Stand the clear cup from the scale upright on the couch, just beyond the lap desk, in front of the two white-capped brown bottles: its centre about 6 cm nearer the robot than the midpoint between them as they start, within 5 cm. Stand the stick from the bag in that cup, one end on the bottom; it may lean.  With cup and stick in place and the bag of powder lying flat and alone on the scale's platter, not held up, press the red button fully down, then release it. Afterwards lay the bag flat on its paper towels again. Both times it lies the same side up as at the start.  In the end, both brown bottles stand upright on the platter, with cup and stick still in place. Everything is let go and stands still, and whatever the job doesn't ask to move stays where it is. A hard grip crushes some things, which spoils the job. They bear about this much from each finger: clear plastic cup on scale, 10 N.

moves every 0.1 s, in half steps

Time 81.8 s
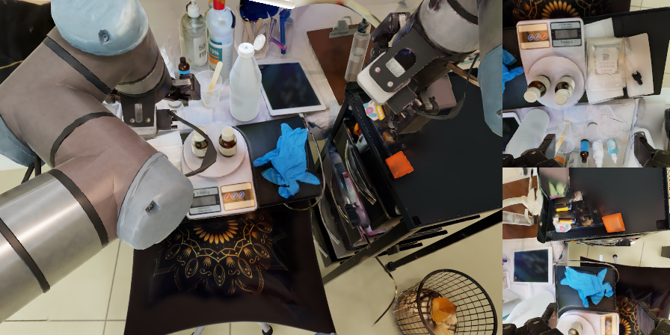C561 R549603336493597525517526405087 L462627351496590542401500490088

done
